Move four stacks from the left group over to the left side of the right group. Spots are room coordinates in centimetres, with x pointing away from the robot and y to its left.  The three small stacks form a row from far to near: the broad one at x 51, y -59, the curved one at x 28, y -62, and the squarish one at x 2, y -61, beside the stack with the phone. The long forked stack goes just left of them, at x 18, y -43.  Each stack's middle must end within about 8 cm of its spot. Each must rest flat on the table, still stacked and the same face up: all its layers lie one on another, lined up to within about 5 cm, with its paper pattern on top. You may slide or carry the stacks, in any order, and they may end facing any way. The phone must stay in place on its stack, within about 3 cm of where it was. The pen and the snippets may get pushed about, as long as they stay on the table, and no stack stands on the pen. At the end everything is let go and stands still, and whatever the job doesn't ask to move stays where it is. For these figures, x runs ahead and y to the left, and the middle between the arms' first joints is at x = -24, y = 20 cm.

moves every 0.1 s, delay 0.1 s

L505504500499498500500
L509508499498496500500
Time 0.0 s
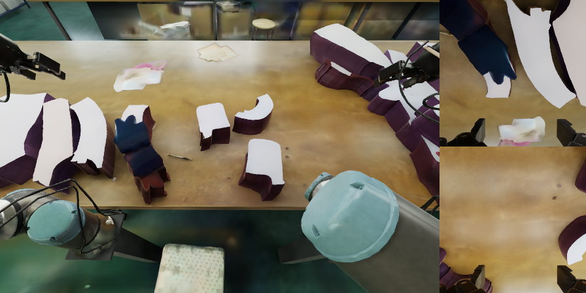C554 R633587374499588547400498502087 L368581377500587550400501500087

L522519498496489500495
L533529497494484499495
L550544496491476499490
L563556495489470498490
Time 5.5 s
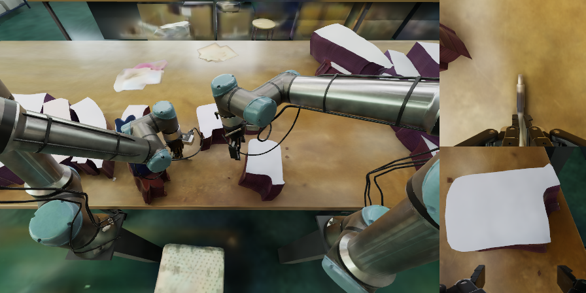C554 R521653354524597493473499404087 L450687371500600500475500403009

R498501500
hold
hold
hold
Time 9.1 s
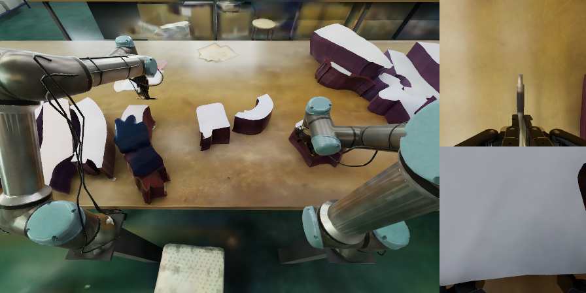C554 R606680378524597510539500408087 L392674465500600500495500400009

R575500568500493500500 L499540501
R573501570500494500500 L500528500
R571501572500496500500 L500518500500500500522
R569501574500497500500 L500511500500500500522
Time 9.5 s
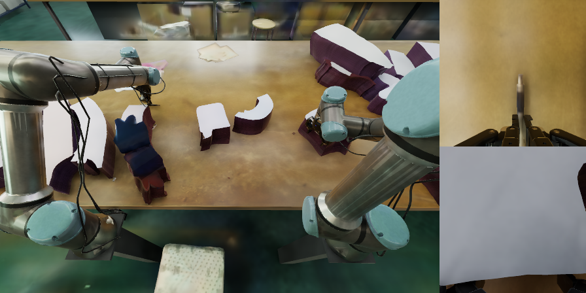C554 R624680394523597511545500411087 L391685466500600500495500400009

R568501576 L500506500500500500522
R566501577 L500504500501500500522
R565501578500501500500 L500502500501500500517
R563501578
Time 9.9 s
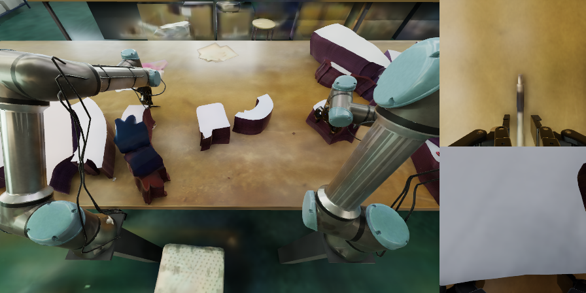C554 R640680412523597512547500412087 L391687466500600500495500400030

R562501579500504500500
R561501579500505500500
R559501577500505500500
R557501575500506500500
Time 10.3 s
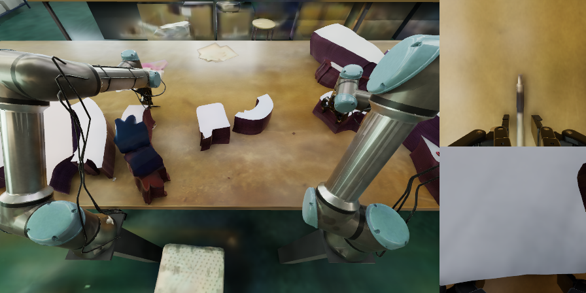C554 R655680431524596511545500411087 L391688466500600500495500400031

R553502569500506500500
R550502564500506500500
R542502553500505501500
R536502545500504501500
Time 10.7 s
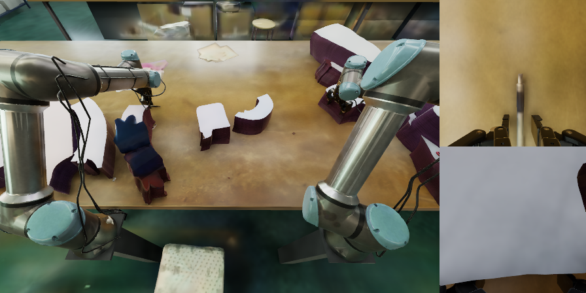C554 R668680448524596510540500409087 L391687466500600501495501400031

R527502532500503501500
R519502523
R512502514
R507502508
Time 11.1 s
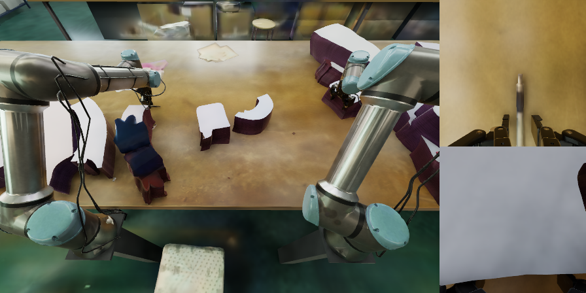C554 R675680457524597510538500407087 L391687466500600500495500400031

R504502504
R502502502
R501502500
R501502500
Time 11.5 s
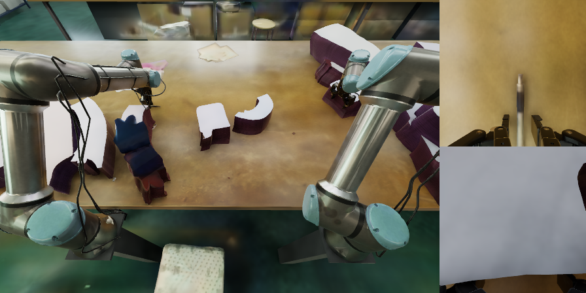C554 R677680459524597510538500407087 L391687466500600501495501400031

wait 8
R498501498 L500497500
R496501497 L500494500
R487494495 L500480500
R477488492 L500466500
R461473490 L500442500
R447462487 L500424499
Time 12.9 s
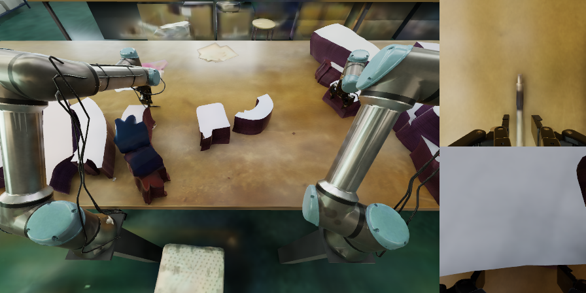C554 R674679458524597510537500407087 L391684466500600500495500400031

R432448484 L494414492500499498500
R421437482 L488410485500498496500
R412435481500503499500 L476422469500495493489
R405436480500506498500 L464436456500494490489
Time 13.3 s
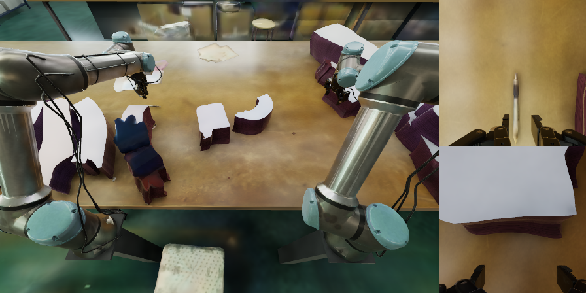C554 R659668455524597510537500407087 L390665464501600500496500400031

R398447481501513497495 L451458439500491486478
R393457481501518496495 L441478426500490483478
R387472483501525495490 L441491425500490483478
R383483484502530494490 L443499428501490484482
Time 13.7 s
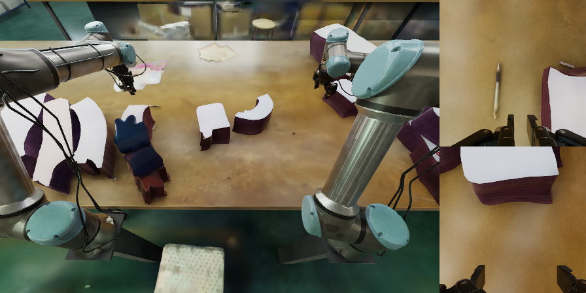C554 R635655451527596507529499404085 L380653452512599500503500400017

R379491485501534493490 L455502441501492487486
R377497485501536492490 L465502454501494490491
R376502485500537492490 L477501470501496493495
R376503485500538491491 L486501482501498496500
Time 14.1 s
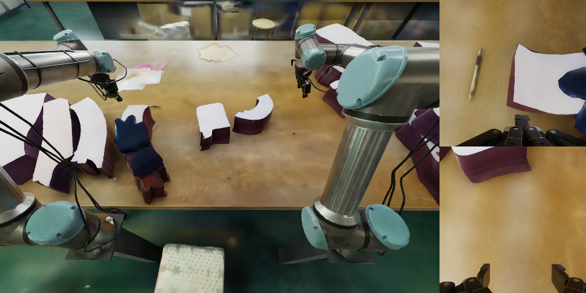C554 R606652448532595500502499400075 L368653437523597502510500400001

R375504484499538491490 L492500490
R375504484498539491491 L496500495
R376504484498538492490 L498499497
R378504484497538492490 L499499499
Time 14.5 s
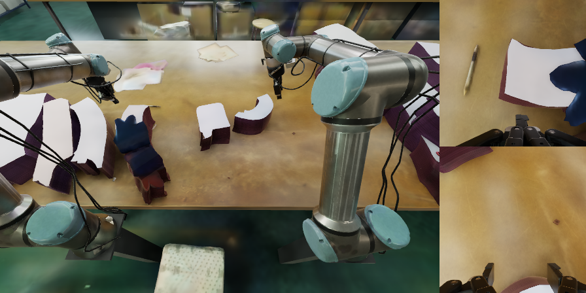C554 R577653445537592488471499404066 L365654434526597503511500401000

R390504485497534493492
R401504486497531494493
R423503489497524496500
R442503491498518497500
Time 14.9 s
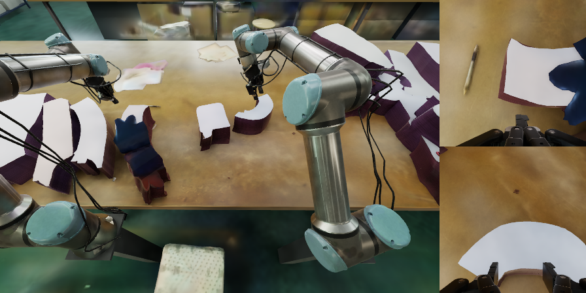C554 R549654443537589475444500417057 L365653433526597503511500401000

R463502494498512498500
R478501496499507499500
R488501497499504499500
R494501498
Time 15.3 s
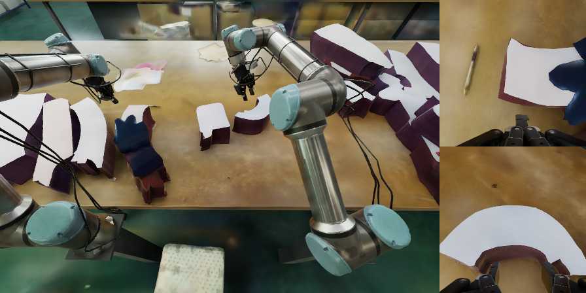C554 R538654441535588469435500424056 L365653433526597503511500401000

R497501499
hold
hold
hold
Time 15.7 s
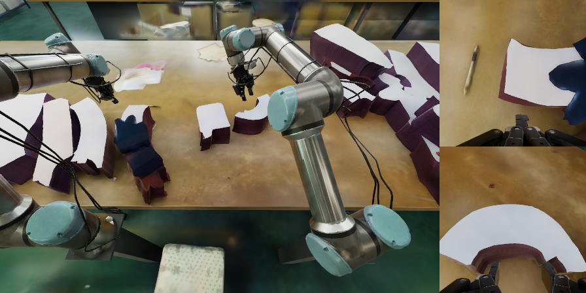C554 R537654441535588468434500425056 L365653434526597503511500401000

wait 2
R501503502 L499505500
R501507503 L498510500
R501520505 L498524500500499500500
R502532506 L497538500
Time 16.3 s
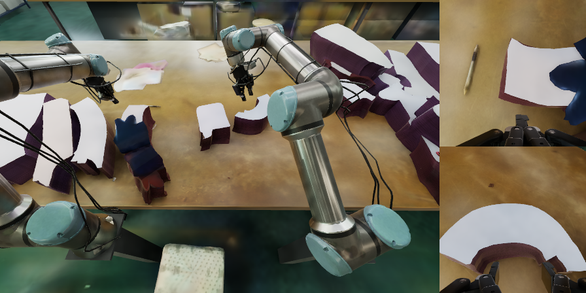C554 R537655441535588468434500425056 L365654434526597503511500401000

R502548506 L497553500
R503561505500501500500 L497564500
R504564502 L500563500
R506564499 L503559500
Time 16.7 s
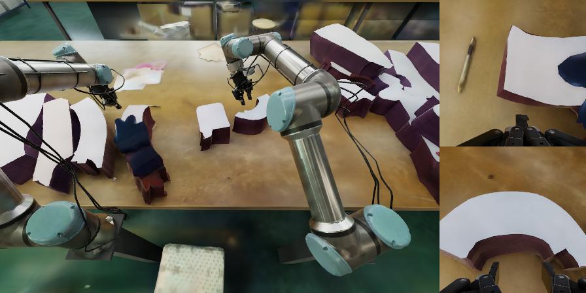C554 R537665442535588468434500425056 L365665434526597503511500401000

R510552494 L510546501
R514541490 L516534502
R521527484500499500500 L529521506500504500500
R528514480 L539513509500507500500
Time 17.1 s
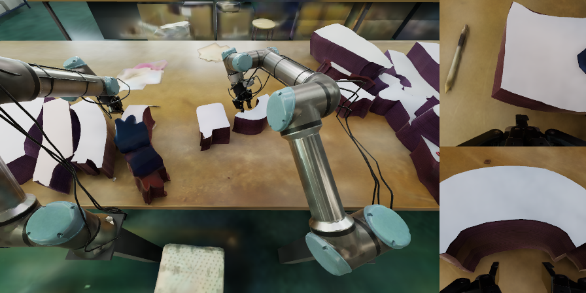C554 R539679441535588468433499426056 L367677434526597503512500401000

R538506473501495500500 L553507513500513500500
R546502469501493500500 L565503517500517500500
R557499463501490500500 L574501518500521500500
R565499460500487500500 L578501517499523500500
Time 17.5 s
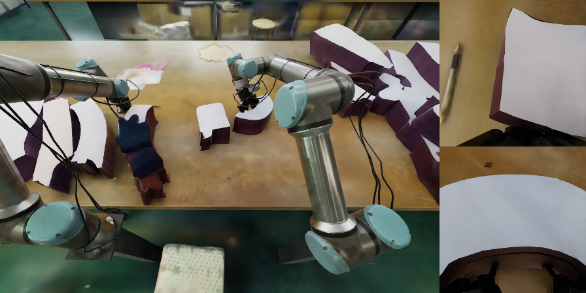C554 R547681435536588469436500424056 L378679437526597501503500400000

R574499457500485500500 L572501514500521500500
R580499456500484500500 L564501510500519500500
R585499456500483500500 L549501507500515500500
R588499457500483500500 L536501504500511500500
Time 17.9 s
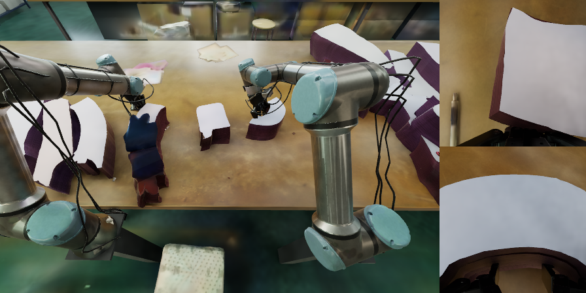C554 R563681425539588474445499416056 L395679441525597496486500401000

R590499460500484500500 L523500502500507500500
R591499462500484500500 L513500501500504500500
R592499465500485500500 L507500500
R593499467500486499500 L504500500
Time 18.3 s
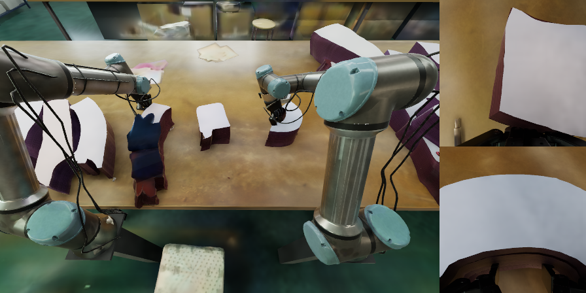C554 R584681416542588479457499410056 L402679441525597495479500402000

R594499469500486499500 L502500500
R595499471500487499500
R596499473500487500500
R596499475500488500500
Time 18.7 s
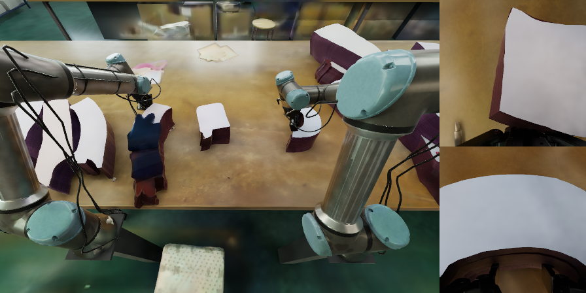C554 R606681408544588485468499405056 L403679441525597495478500402000

R596499477500488500500
R597499479500489500500
R597499481500490499500
R598499484500490499500
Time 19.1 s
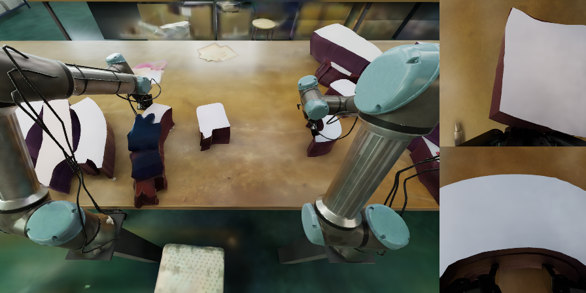C554 R629681403545589489478499403056 L403679441525597495478500403000

R598499487500491499500
R598499490500492499500
R598499494500493500500
R597499497500494500500
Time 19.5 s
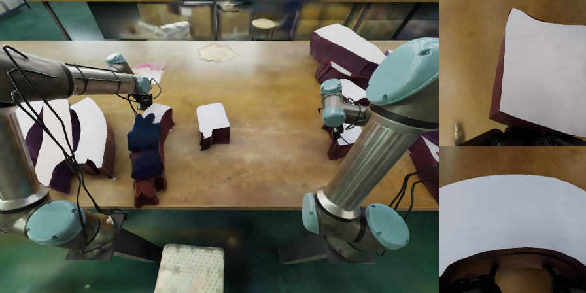C554 R653681400546588493485500401056 L403679441525597495478500403000

R595499501500496500500
R594499504
R588499507
R582499509
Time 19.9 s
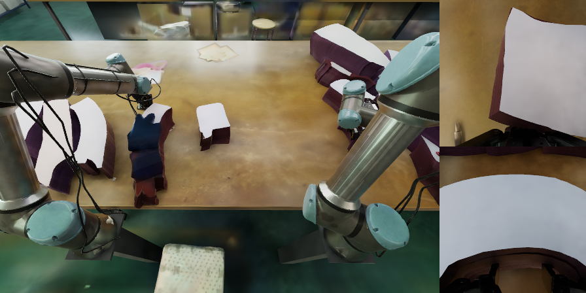C554 R675681400546588494489499401056 L403679441525597495478500402000

R570500509
R559500508
R544500506
R532500504
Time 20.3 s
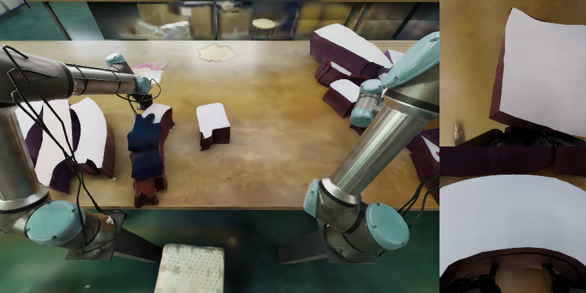C554 R693681402547588495490499401056 L403679441525597495478500402000

R520499503
R512499501
R507499501
R504499500
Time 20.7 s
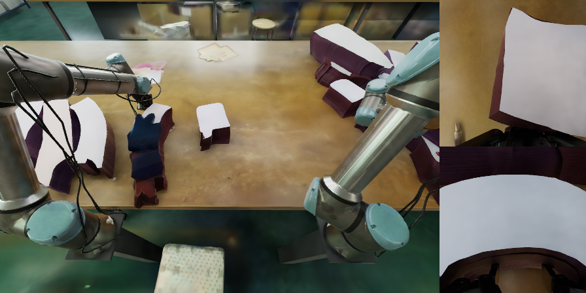C554 R698681403547588495490500401056 L403679441525597495478500402000

R502500500
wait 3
R498499500 L498500500
R496499500 L496500501
R487494501 L491492502
R477488501 L487485503
